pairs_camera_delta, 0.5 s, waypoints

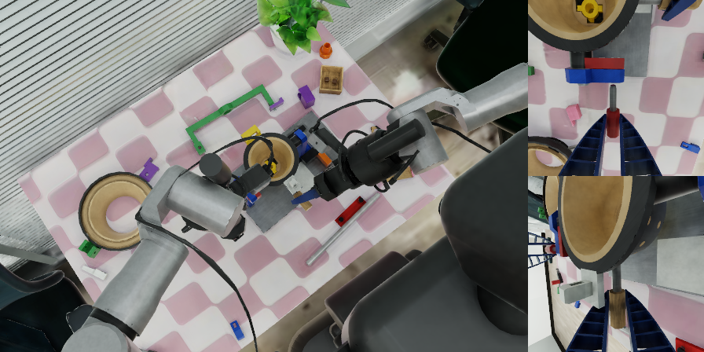R 76 51 1057, -69 40 61, 55 -26 79, 18. L -73 78 1015, 10 16 98, 66 72 -18, 15. Camera 1120, 0 -25 -97

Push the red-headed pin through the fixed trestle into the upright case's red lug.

R: position x=+0 y=+0 z=+0 grip=-18 | L: position x=+6 y=-4 z=+1 rotation rx=-0.3 ry=-0.2 rz=+0.6 grip=-15
